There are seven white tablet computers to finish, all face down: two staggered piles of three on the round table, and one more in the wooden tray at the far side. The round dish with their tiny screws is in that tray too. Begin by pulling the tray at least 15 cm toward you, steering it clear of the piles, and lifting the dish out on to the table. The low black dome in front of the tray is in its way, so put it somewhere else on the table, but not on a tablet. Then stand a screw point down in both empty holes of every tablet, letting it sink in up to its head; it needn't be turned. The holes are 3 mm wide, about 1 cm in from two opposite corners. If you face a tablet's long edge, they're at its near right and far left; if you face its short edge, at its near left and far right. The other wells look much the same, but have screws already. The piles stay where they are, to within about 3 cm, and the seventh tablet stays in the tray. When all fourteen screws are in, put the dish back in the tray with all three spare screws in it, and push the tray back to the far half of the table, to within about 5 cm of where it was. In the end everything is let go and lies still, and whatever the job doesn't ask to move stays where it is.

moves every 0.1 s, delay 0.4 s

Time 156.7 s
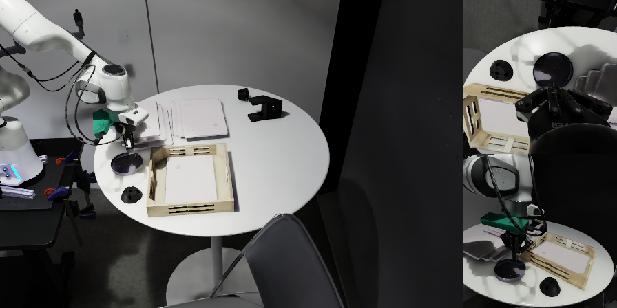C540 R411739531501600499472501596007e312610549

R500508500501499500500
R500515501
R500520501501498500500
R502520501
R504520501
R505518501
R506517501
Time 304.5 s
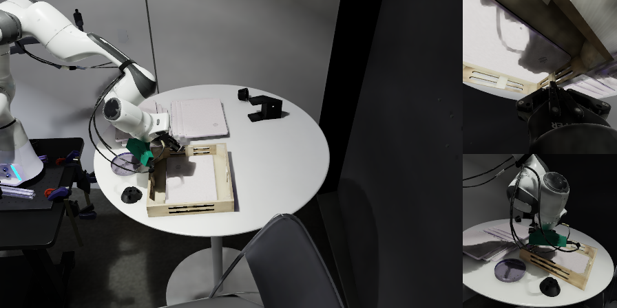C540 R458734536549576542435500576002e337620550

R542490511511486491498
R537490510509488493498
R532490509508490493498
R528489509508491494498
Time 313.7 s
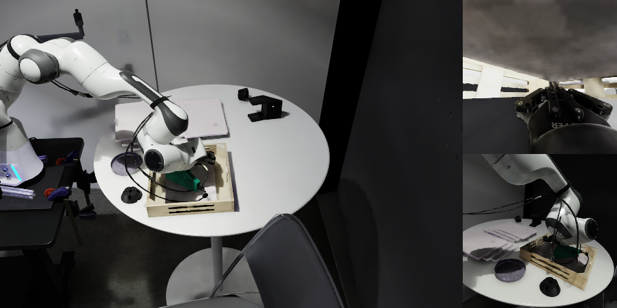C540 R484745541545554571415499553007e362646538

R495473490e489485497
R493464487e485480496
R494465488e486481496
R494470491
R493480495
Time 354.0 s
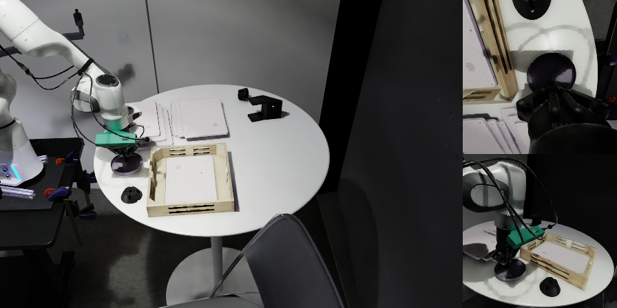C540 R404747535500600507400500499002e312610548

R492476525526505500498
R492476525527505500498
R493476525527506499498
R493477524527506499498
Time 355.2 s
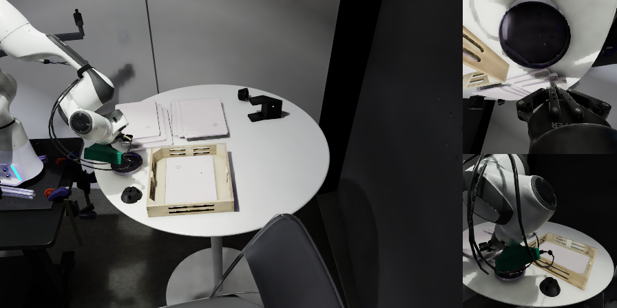C540 R400736552510571570402495520002e311610544

R494486510513501498498
R494487511513501498498
R494489510511500498498
R495492508509499498498
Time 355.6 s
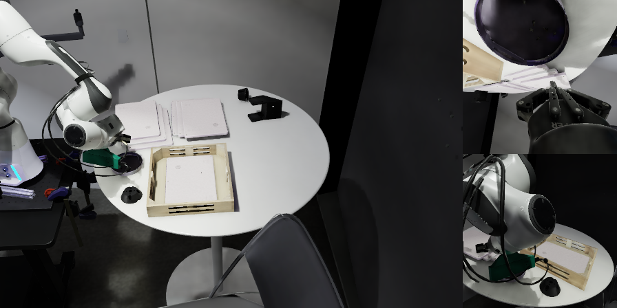C540 R399736556515561578403494524002e313610543

R496492506507499498498
R497491505506498498498
R497489505506498499498
R497487505505498499498
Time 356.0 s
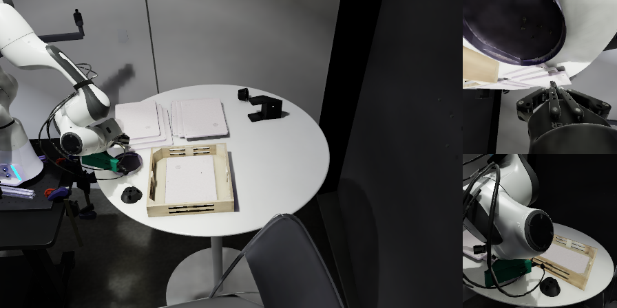C540 R398736557518555582404493526002e315611543

R497485504505498499498
R498485504505498498498
R498484504505498498498
R498486503504499499498
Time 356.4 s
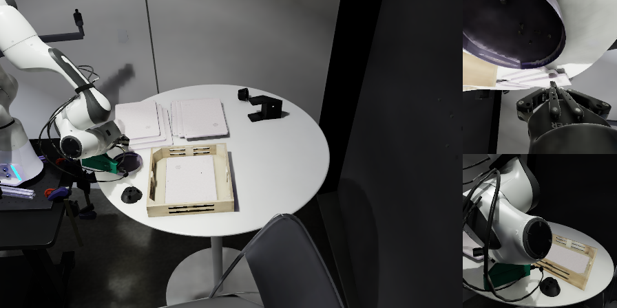C540 R398738558518554582404493526002e317611543

R499489502503499499498
R499492503
R499495503
R499498502
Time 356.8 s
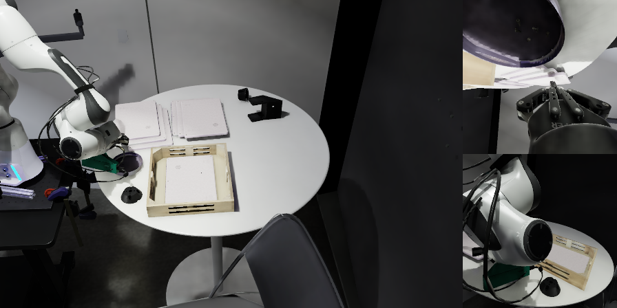C540 R397736558518551584404492525002e317611542

R499500501
R498501500
R498501499
R498501499
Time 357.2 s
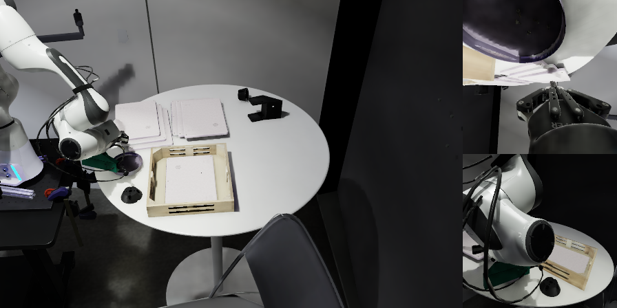C540 R398734559518549585403493525002e317611542

R498501499
R498501500
hold
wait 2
R500505500
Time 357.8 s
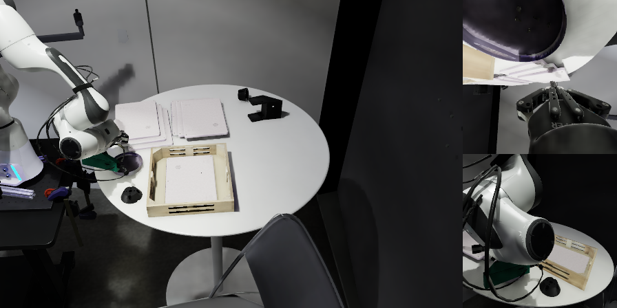C540 R398734559518549585403493524002e316611542

R500510500
R500515500
R500519500
R502518499
R503519499
R505518499
R506518499
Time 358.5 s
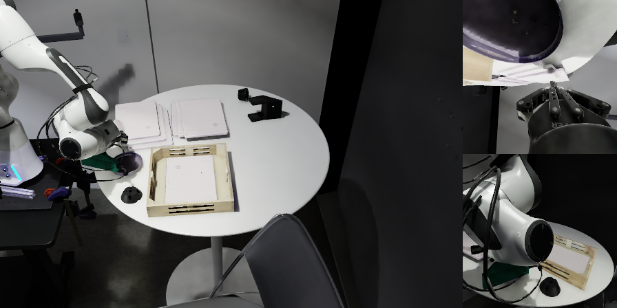C540 R397735559517549585403492524002e317611542

R507515499
R508513499
R508510498
R509509498
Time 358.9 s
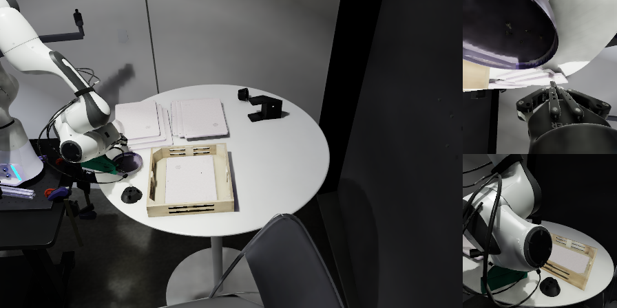C540 R395738559516550585403491523002e319612542

R509508498
R509508498
R508508497
R506507498
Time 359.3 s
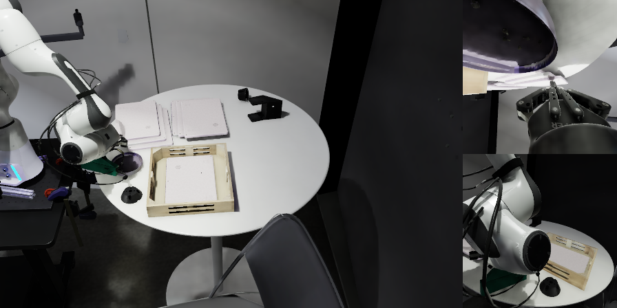C540 R395739559516549585403490523002e321612542

R504505498
R502502499
R500500499
R499499500
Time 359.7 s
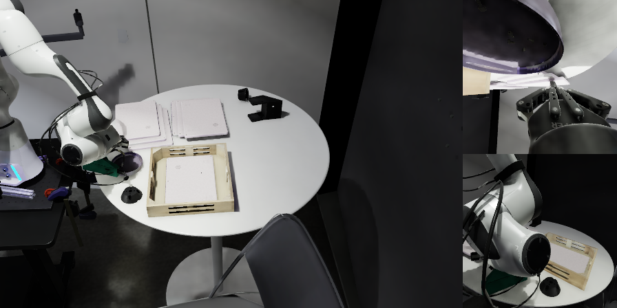C540 R396740559517549585403492524002e322613542

hold
R499499500
hold
R499500500
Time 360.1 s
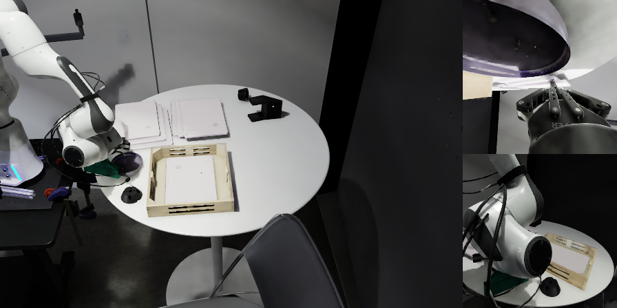C540 R397742559517550585403493524002e324614542

hold
hold
R499501500
hold
R499502500
R499502500
R498502500
R498503500
R498503500
R498503500
R499503500
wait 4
R500500500500500500514
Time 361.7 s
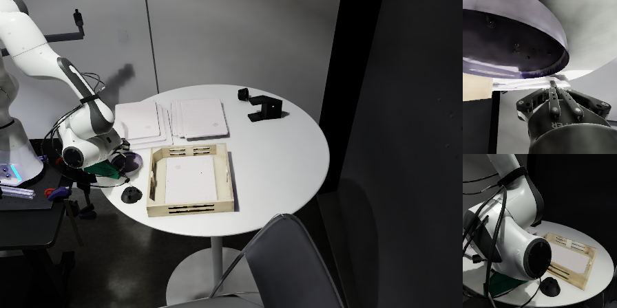C540 R397743559518549585403493524002e325614542

R500500500500500500505
hold
R500501499499500500495
hold
hold
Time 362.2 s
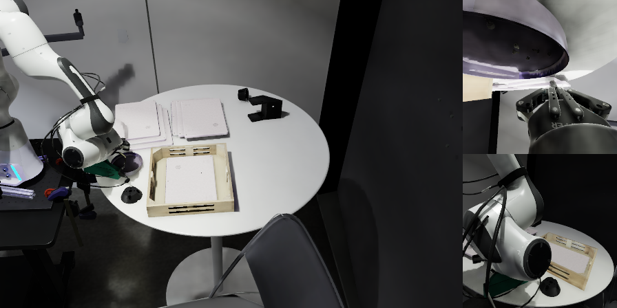C540 R397743559518549585403493524008e325614542

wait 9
R499491496e491497499
R498474490e475492497
R496465487e467489496
R496465490e469490496
R497470495
R497479501503500502500
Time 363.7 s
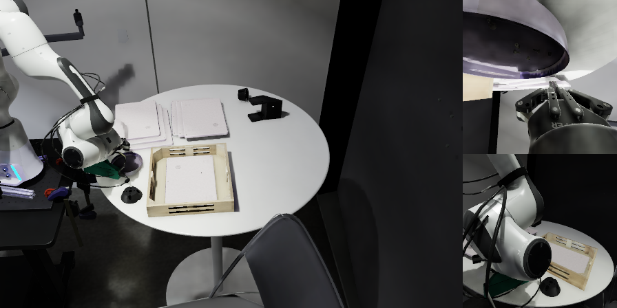C540 R397743558518550585403493524007e324614542

R495486504503500503500
R494490504503499503500
R495491504503499502500
R496491503503499501500
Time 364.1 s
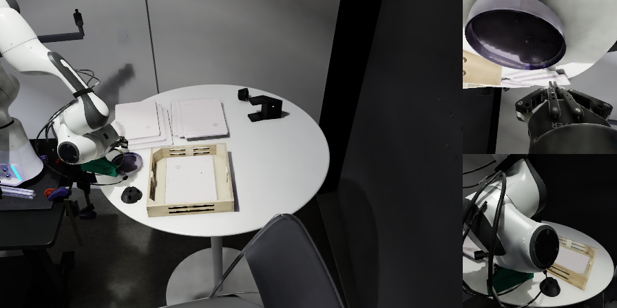C540 R398737554519551584403496525007e319612541

R498493502
R499496500
R500498499
hold
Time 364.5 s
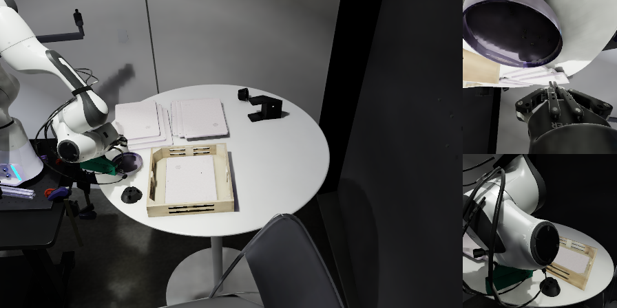C540 R397735555518551584403493524007e317611541

hold
hold
hold
R501501497497500501500
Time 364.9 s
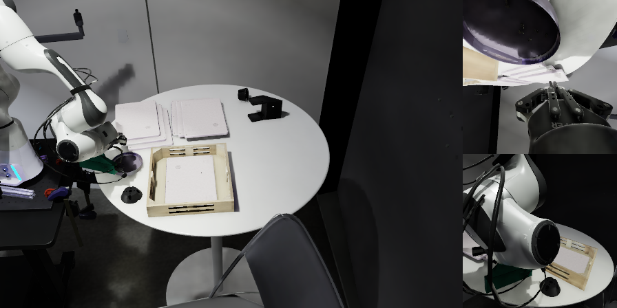C540 R396734555517549585403493524007e316611541

R501502494494500501500
R503502487488499502500
R506502480482499503500
R509501476477499503500
R512499475474499503500
R513499475473498503500
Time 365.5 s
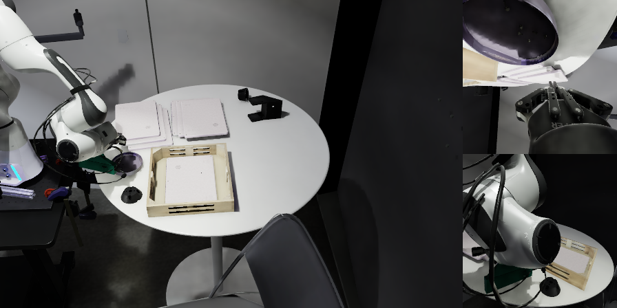C540 R396734554516551584403492523007e315611541

R513500476472498503500
R513501475472499503500
R513502475472499503500
R513502475473499503500
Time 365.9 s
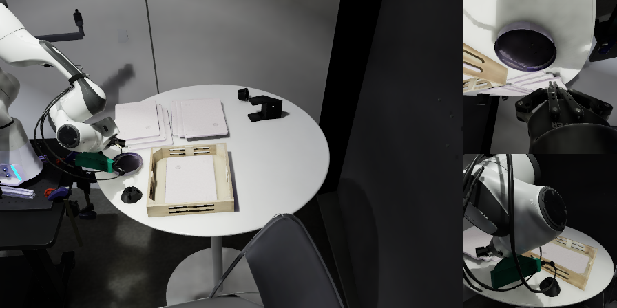C540 R396735546512568572403493523007e310610542

R512502475473499502500
R513503475473499502500
R513503476474499502500
R511502485481499501500
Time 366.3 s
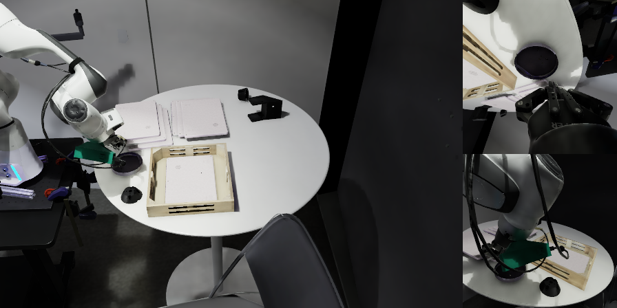C540 R397735537507586551403494522007e304608543

R511502486483500500500
R510502486484500500500
R510502485485500500500
R509502491489500499500
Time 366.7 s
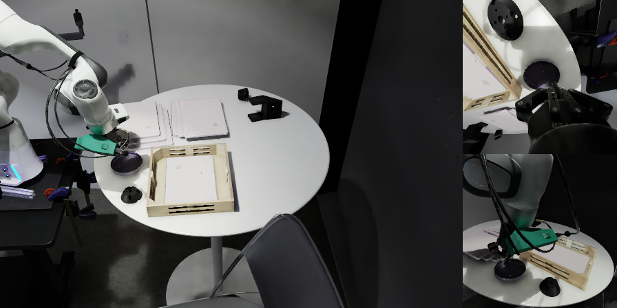C540 R399736529502596527402496522007e302608544

R509503493491500499500
R509504493491499499500
R509506493491499499500
R510508496493499498500
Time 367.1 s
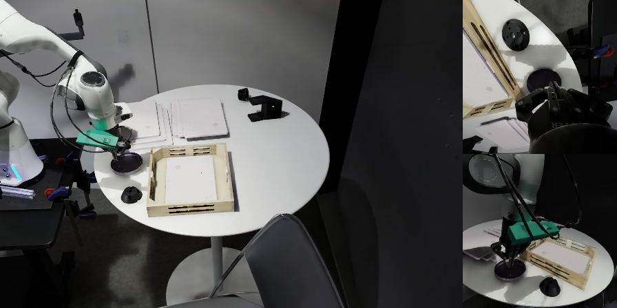C540 R399736524500599512402497522007e302608545

R509511499496500498500
R509512501497500498500
R508512501
R509510501
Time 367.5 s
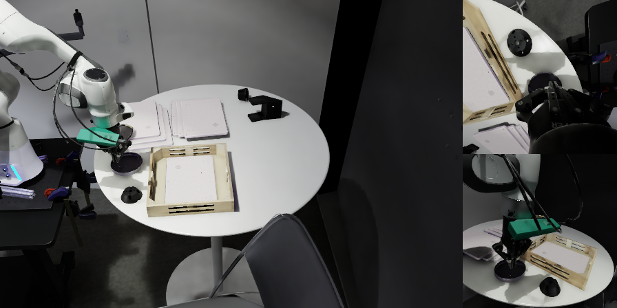C540 R400736521499600503402498521007e302608546

R509508502
R509507502
R509506502
R509506502
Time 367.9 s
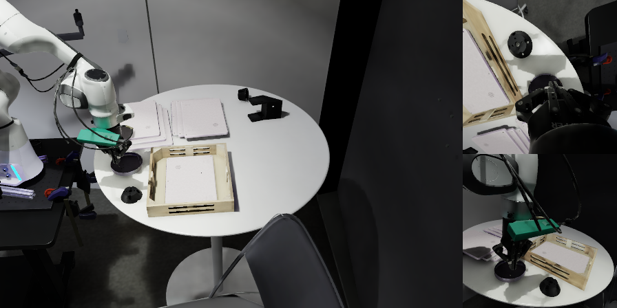C540 R400737520499600501402499522007e303608546

R507506502
R505504501
R503502500
hold
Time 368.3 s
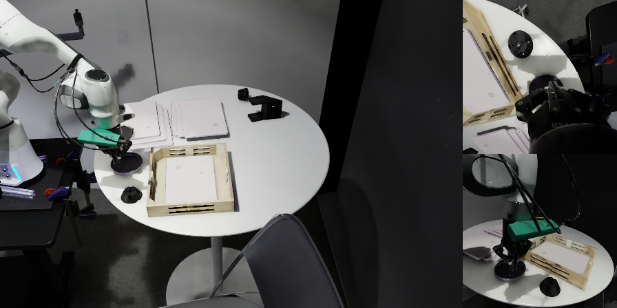C540 R400738521500600501402499522007e303608546

R501498499
R501498499
R501498500
R501498500
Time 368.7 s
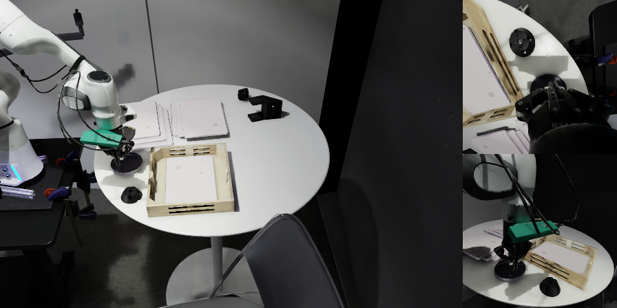C540 R402739521500600500402500521007e305608546

R501498500
hold
hold
hold
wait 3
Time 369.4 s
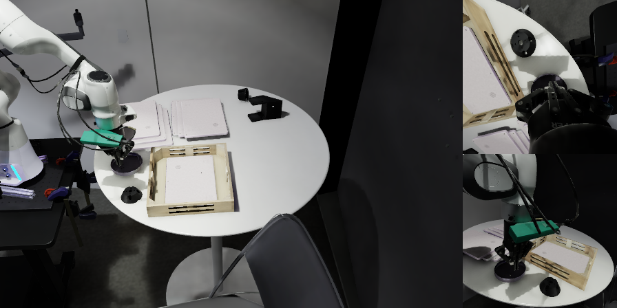C540 R402739521501600500402501521007e306609546

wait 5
R498508501
R498514502
R499520502
R500521502
R502520502
R503518502
R503517503
R503514503
R503511504
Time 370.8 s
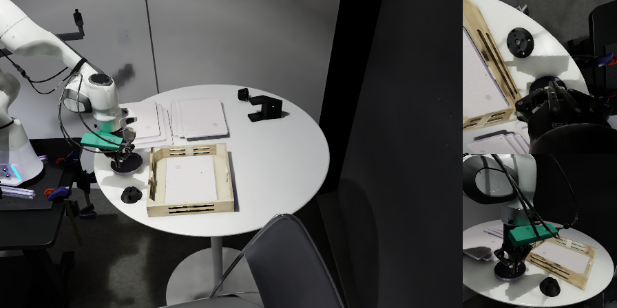C540 R401742521499600500402499522007e308609546

R503508504
R503506504
R503505504
R503505504
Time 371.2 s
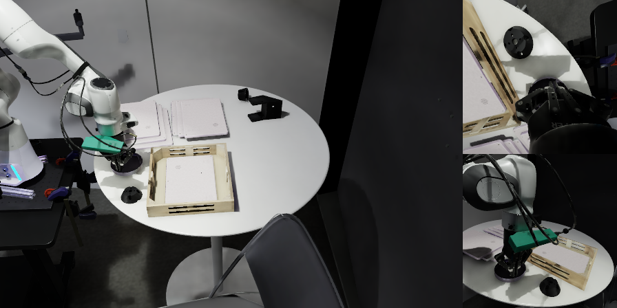C540 R401745520498600499402498522007e310609546

R502505503
R501504502
R501503502
hold
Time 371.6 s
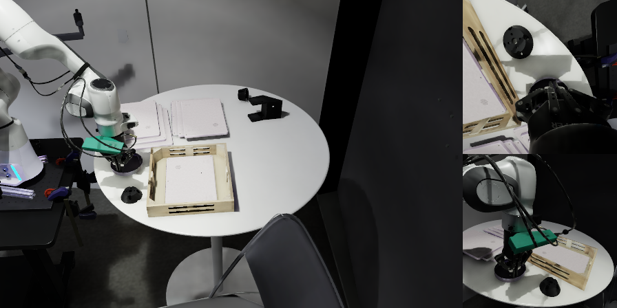C540 R401746520499600499402499522007e311609546

hold
R500500499
hold
R500501499
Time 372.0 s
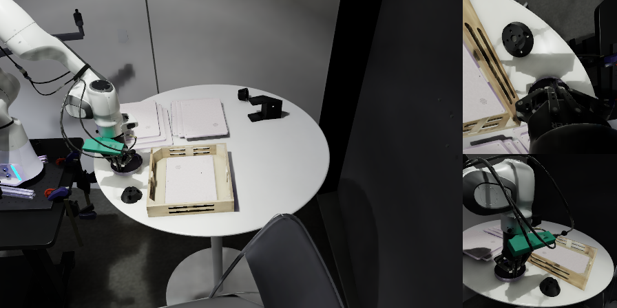C540 R402747521500600500402500522007e312610546

hold
hold
hold
R500501499
R500502499
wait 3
R500501500
hold
hold
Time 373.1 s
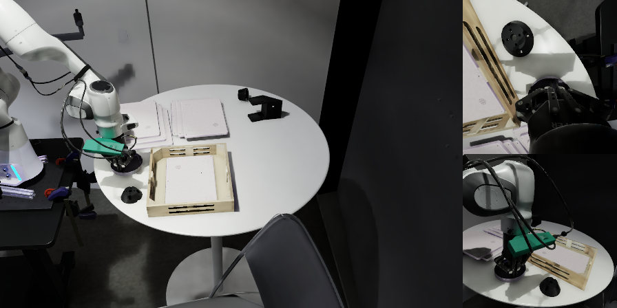C540 R402748521500600500402500521007e312610546

R500501500
hold
R500501500
R500502500
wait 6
R500501500500500500494
R500501500500500500494
R500501500500500500495
hold
hold
hold
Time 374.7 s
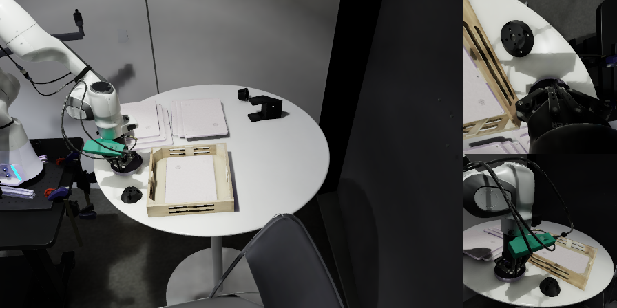C540 R402749521500600500402500521004e313610546

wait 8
R500499500
R500496500
R501492501
R503488502
R509487505
R514485508
R513486508
R514488508
R512491508
R512492508501502503498
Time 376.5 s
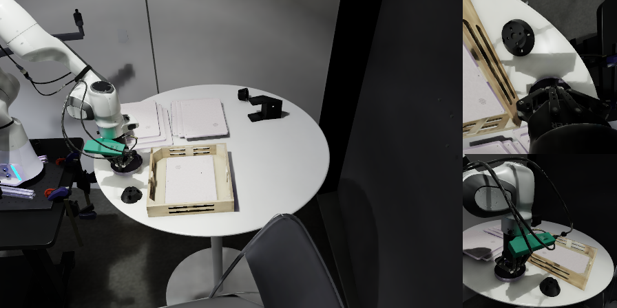C540 R403748522501600500402501521002e313610546

R511493508501503503498
R511493507500503503498
R510493506500503503498
R510493507500503503498
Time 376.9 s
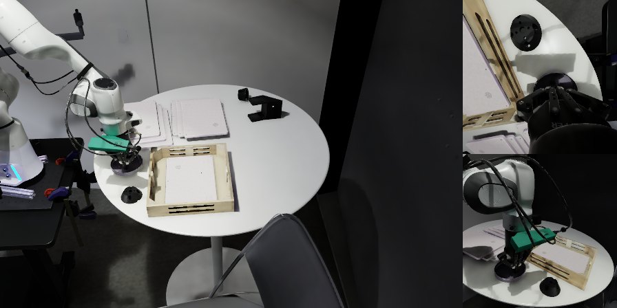C540 R406747524503600500402503519002e314610546

R508493506500503502498
R506492505500503502498
R504492504500503502498
R503492503501503502498
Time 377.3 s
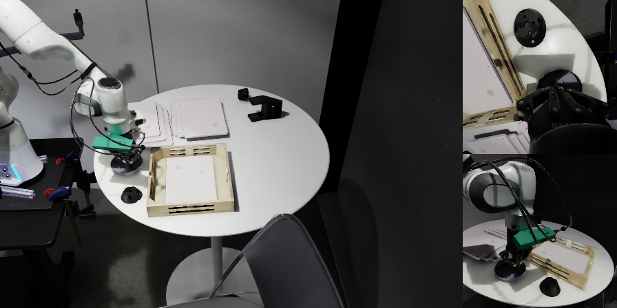C540 R409747525502600500402502519002e316611547

R502492502501503502498
R502492502500503502498
R501493502
R500494501
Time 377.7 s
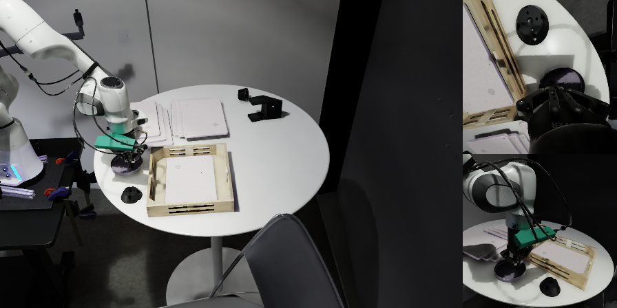C540 R410747526502600500402502519002e317611547

R499496499
R498498497
R498499496
R497499496
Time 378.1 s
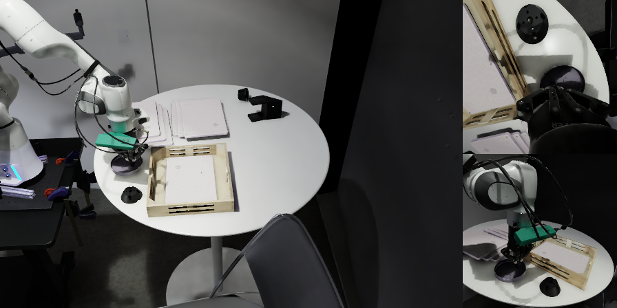C540 R411746527501600501402501521002e317611547

R498499497
R498499499
hold
hold
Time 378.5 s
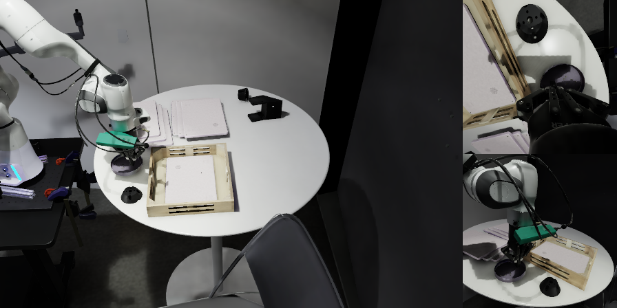C540 R411745527500600500402500522002e317611547

hold
hold
hold
hold
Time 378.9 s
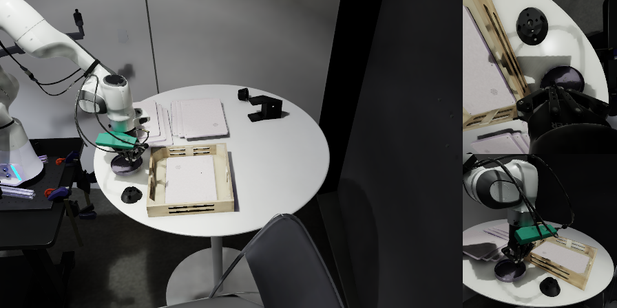C540 R411745526500600500402500522002e317611547

R498500500
hold
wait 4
R500503500
R500506500
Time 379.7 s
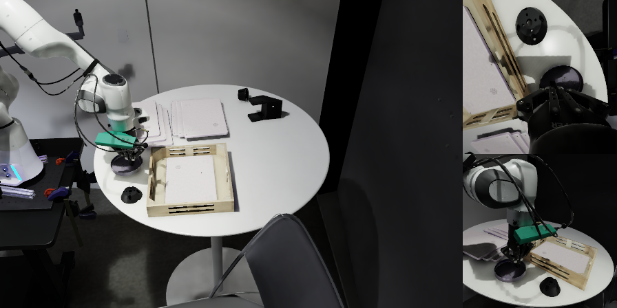C540 R411745527500600500402500522002e316611547

R500509500
R501509499
R503508499
R505507499
R506506499
R506506498
R506506499
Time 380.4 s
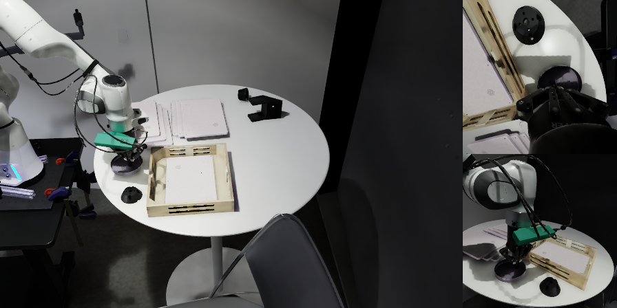C540 R409746527499600500402499522002e316611547

R504505499
R503504500
R502502500
R502500501
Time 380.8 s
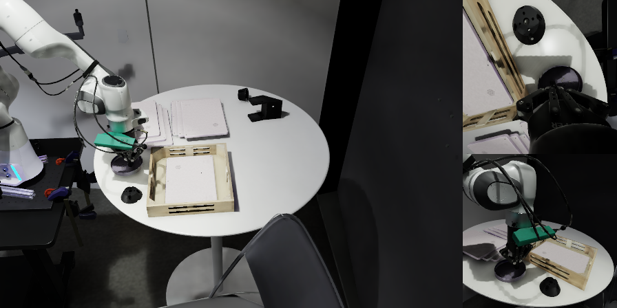C540 R410747527500600500402500522002e317611547

R502499501
R502499501
R502500501
hold
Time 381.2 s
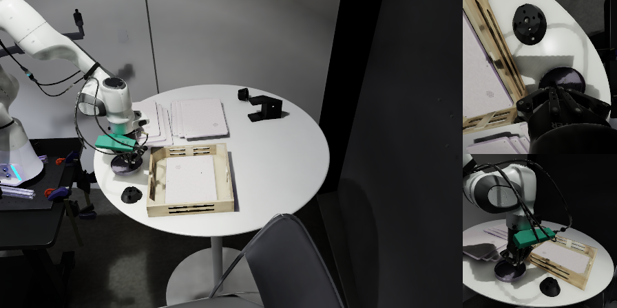C540 R410748526500600499402501522002e318611547

hold
hold
R501502501
R501502500
R500502500
